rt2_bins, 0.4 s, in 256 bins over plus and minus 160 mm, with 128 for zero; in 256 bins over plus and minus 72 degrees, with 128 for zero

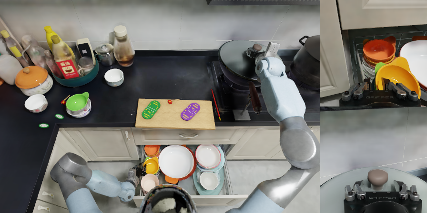R 837 -494 232, 89 -23 -39, -27 -96 -4, 70. L 441 126 -407, 73 -25 -64, -27 -96 6, 26. Camera 2 18 891, 58 0 -82, 0 -100 0

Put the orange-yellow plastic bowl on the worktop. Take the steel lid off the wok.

0 128 128 128 128 128 128 255 128 128 128 128 128 128 255
